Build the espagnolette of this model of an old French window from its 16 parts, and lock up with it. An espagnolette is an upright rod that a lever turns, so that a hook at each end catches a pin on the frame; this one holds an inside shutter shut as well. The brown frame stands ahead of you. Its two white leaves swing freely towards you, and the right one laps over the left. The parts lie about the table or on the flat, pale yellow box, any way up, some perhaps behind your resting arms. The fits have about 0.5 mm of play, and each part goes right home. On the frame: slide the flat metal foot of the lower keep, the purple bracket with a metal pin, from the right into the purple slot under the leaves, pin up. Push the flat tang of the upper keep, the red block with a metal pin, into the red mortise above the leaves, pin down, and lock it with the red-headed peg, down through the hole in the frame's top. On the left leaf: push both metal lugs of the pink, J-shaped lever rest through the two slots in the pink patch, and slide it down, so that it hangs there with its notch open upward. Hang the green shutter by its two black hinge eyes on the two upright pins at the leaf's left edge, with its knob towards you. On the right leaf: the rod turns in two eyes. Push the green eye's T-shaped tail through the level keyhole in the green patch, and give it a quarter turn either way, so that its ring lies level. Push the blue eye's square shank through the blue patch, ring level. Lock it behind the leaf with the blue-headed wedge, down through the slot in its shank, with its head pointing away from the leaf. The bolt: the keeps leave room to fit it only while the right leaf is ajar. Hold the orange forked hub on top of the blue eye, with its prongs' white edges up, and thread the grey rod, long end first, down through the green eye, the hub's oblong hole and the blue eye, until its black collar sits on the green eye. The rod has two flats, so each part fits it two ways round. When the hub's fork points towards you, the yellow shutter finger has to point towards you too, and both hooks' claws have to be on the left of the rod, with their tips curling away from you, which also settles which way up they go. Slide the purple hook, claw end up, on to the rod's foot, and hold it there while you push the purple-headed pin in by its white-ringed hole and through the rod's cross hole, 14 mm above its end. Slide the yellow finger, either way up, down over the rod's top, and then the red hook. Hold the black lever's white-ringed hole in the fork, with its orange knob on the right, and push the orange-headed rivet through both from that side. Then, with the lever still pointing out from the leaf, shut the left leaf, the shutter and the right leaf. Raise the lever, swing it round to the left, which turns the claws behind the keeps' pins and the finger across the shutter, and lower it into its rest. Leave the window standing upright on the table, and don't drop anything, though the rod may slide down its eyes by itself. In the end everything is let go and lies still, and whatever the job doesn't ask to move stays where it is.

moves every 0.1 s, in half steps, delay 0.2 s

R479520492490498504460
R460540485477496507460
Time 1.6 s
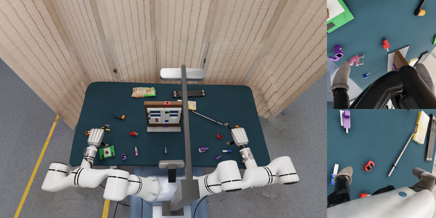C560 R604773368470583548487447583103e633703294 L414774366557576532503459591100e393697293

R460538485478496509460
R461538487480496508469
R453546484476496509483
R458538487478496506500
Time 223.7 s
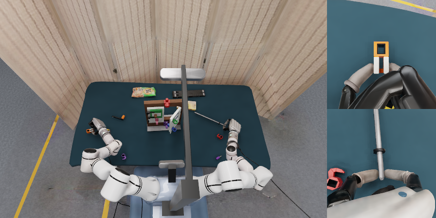C560 R615805399467587538554484583009e619736292 L378802388451587490478499598021e411727317

R503466492503496494494 L540496493499514501490
R500472494506492492494 L541496495500514500490
R497464494509486486494 L557492491499518501490
R495454494509482483494 L575494491497524500490
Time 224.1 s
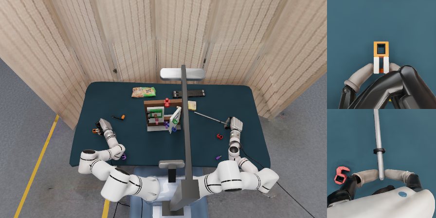C560 R615795397470587539549479585009e622732288 L389802387450586496491499600021e410726315

R496472496505490490494 L543496496500514500490
R497472494506490492494 L540496493500514500490
R495462494509486489494 L559492490500520500490
R496454493509482483494 L574492489499524499490
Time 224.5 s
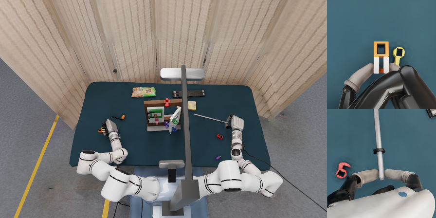C560 R614788396474587541538470587009e624729284 L400800386450586502504500600021e409726315

R497472497506490489494e498498477 L541496495500514500490
R496472496506490489494e495500477 L541496492500514500490e504494510
R489462494509486489494 L559492490499520501490e504494513
R492452494511484485494 L577488492499524499490
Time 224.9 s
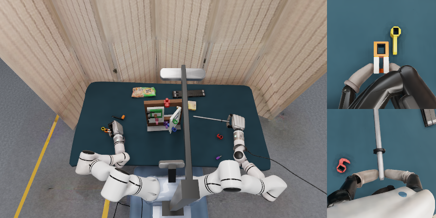C560 R613781395478587544526462589009e625727279 L412799384450586508517501599021e409725315

R497472497506490489494 L545492497499514499490
R496472496506490489494 L546492494500514500490
R490462492508486488494 L559490490500520500490
R490454492511484482494 L577490490499526499490
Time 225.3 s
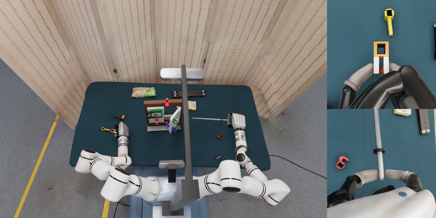C560 R611774394480586547515456588009e625725275 L422797383452587513528501596021e409725316

R494472497506490489494 L546494494499516499490
R494472497506490489494 L546492494500514497490
R489462494509486486494 L560490489500520500490
R488456492511482482494 L577488487499526499490
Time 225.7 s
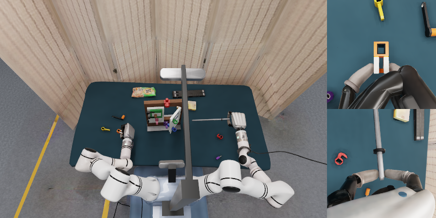C560 R609767392483585550503450587009e627721273 L433795381454587518540502592021e410725317

R493474495506490489494 L547492492499516499490
R493474495506490489494 L547492492499516499490
R486464494508486488494 L560490489500520500490
R486454494511484482494 L576488485500524497490e517498525
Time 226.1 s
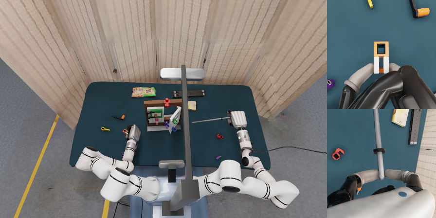C560 R607760391486584553491446583009e629716272 L444793378457587524552502586021e411724319

R490474495506490489494 L549494491500516497490e513496520
R490474495506490489494 L547490492500516500490
R485466492508486488494 L560488486500520500490
R483454494512482484494 L577486484500524497490
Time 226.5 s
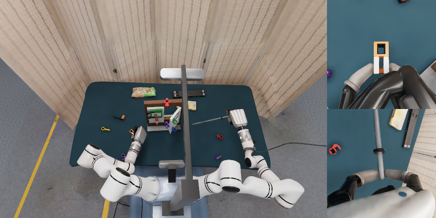C560 R604754390488582556478443579009e630709273 L455791376461588529562502578021e413724322

R490474495508490490494 L547494490499516499490
R489474497506490489494e501486499 L549492488499516499490
R482466495508486488494 L562488485499522499490
R480456493512484484494 L577486481499526496490
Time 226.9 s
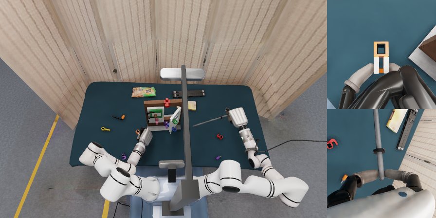C560 R601747388490580560465441573009e632703273 L467789374466588534572502569021e416724325

R489472497508490490494 L546492488499516499490
R486472497508488490494 L547492487500516500490
R482464495509486486494 L560490483501522499490
R476456495511482482494 L577486478500526497490
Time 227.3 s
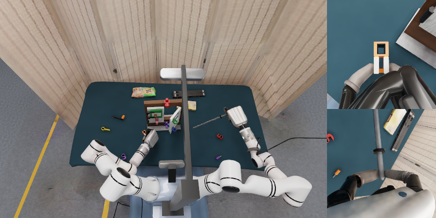C560 R598741387491577563455440566009e632699273 L477787371471588537580501560021e418723328

R485472498508490490494 L547492487499516499490
R486472499508490490494 L547492487499516499490
R479466495508486488494 L557488483501520499490
R473454494512482484494 L575484478500526497490
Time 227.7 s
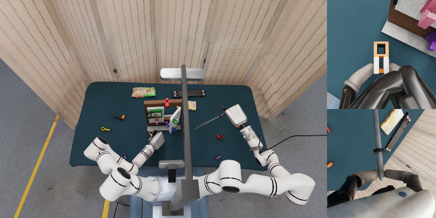C560 R595735386492574566444442558009e632693275 L488784368477588541587500549021e421722331

R482470498508488490494 L549490485500516497490e524490521
R483472499508488490494 L547490487500516497490e526490522
R480466496509486486494 L559488482500520500490
R472456496512482484494 L572484478501524499490
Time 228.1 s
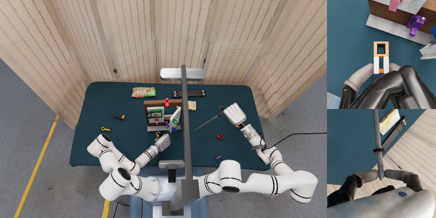C560 R591728385491571570433444549009e632687276 L499782365484588544593498537021e426720335

R482472498508490490494 L546490485500516497490
R482472498508490490494 L547492492501514499490
R476466495508486488494 L562488497503518500490
R471458494511482485494 L574484495503520500490
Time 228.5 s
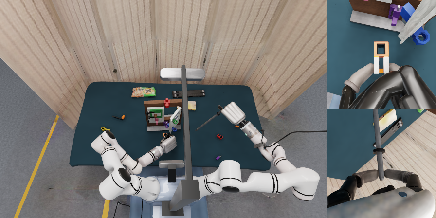C560 R586722383491568573424448539009e631682278 L510779363490588546597497525021e431718339

R463452495515478481494 L562490511501516501490
R456446494517476477494 L551494527501512501490
R449444492517474477494 L526496522503506500490
R448446493517474477494 L511498506
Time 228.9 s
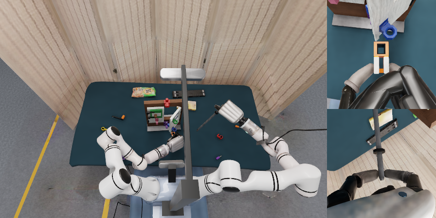C560 R580715382489564576414455525009e630676280 L521777364495588548599497515021e437716342

R446448495517474477494 L503502497
R446448495515474475494 L503502497
R444450494515472475494
R441452494518472475494
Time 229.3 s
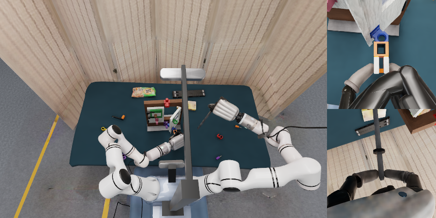C560 R569703380484557581404471502009e627667285 L523777366496587549599497514021e438714343

R438456497518474475494 L503502497
R438460497517474477494
R434464498511484485494
R429468499506494495494
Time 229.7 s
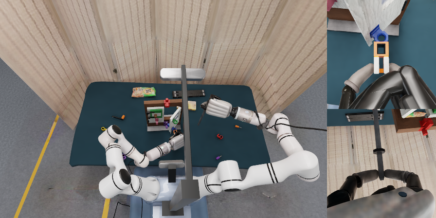C560 R558696379479552583402486484009e623661289 L524777366496587549599497514021e438714343

R429468499
R459478502
R456486502
R440488506
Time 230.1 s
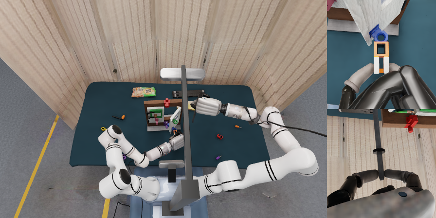C560 R544690378477550584403492478009e620656292 L524777366496587549599497513021e438714343

R429484502
R453486502
R462494502
R462498505
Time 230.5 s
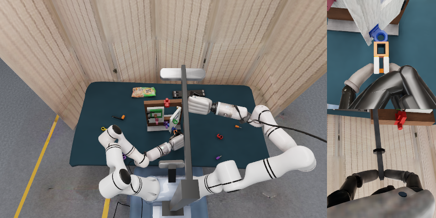C560 R534689379477550584403492478009e619655295 L524777366496587549599497513021e438714343

R463498504
R471498504
R479498503
R483498502
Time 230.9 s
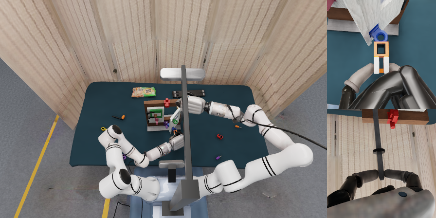C560 R528689380477549584403492478009e619656298 L524777366496587549599497513021e438714343

R484498501
R484500501
R486498502
R486498502
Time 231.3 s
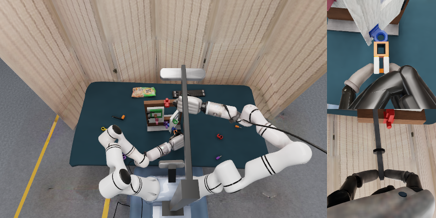C560 R524689380477549584403492478009e619657301 L524777366496587549599497513021e438714343

R486498502
R490498501
R496498501
hold
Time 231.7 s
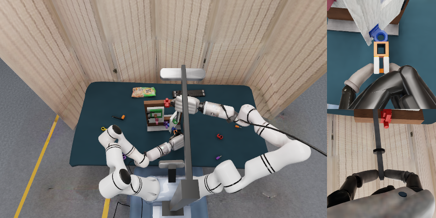C560 R522689380477549584403492478009e619657302 L524777366496587549599497513021e438714343

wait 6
R500500500 L498500507
R500502500500504500494 L497502511
R500504500499506501494 L498498515
R500506500 L499498511
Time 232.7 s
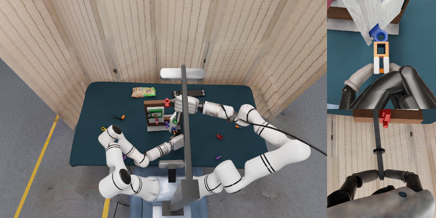C560 R522689380478549584403491479009e619658303 L524777366496588548599497513021e438714343

R500506500 L501496513
R500504500 L499498514501500501490
R500504497 L498496515
R501504499 L498498513
